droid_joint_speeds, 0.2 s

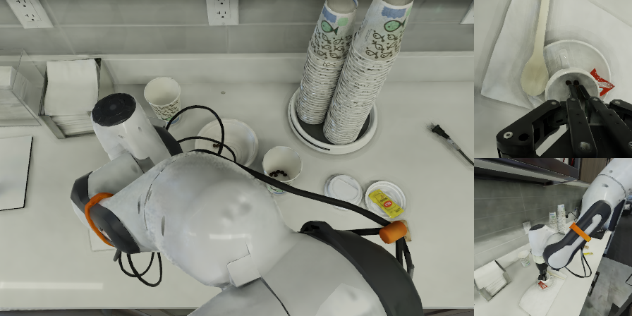R joints 27 35 12 -106 -10 140 4, 503 399 53, -1 0 -100, -66 75 1, 8. Camera 204 157 893, 44 7 -89, 14 -99 -1

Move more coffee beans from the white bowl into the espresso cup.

[0.00, -0.01, 0.00, -0.01, 0.01, 0.01, 0.00, 0.99]
